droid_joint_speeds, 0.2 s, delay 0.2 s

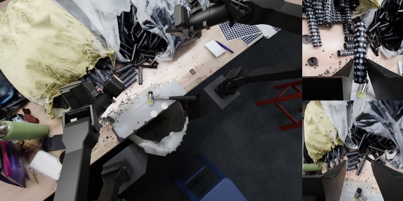R joints 14 64 54 -29 -21 42, 309 -171 217, 61 52 -60, -6 -72 -69, 41. L joints -18 70 38 -14 23 -36, 287 140 121, 48 -58 -66, -5 -77 64, 17. Camera 47 123 603, 22 -16 -96, -60 -80 0

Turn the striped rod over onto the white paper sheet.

[0.08, -0.03, -0.16, 0.24, -0.03, 0.22, 0.51, -0.07, -0.04, -0.09, 0.21, -0.01, -0.26, 1.00]
